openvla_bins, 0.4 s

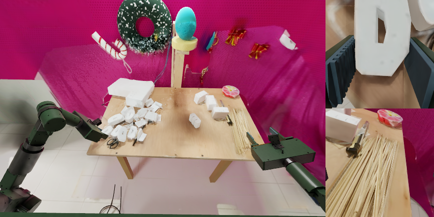R 408 105 586, 2 -45 89, 96 -25 -15, 86. L -297 126 693, 26 44 86, 75 47 -47, 40. Base. Head 0 46. Camera 608, 0 -70 -72

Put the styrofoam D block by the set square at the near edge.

128 128 128 128 128 128 255 128 124 120 127 127 129 107 128 128 128 128 128
